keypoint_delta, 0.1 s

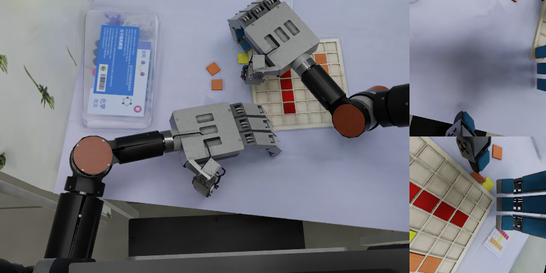R 98 869 444, -3 100 7, 4 7 -100, 27, tips -101 -66 136, -95 -105 132, -70 -121 128, -43 -137 124. L 34 874 187, -14 98 -12, 66 19 73, 141, tips -105 37 147, -155 202 129, -125 219 128, -93 232 128. Camera 907, 0 96 28, 100 0 0

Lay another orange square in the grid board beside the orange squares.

R499500499503501503503501494t500500500i500500500m500500500r500500500 L500500500503501503497499496t500500500m500500500r500500500
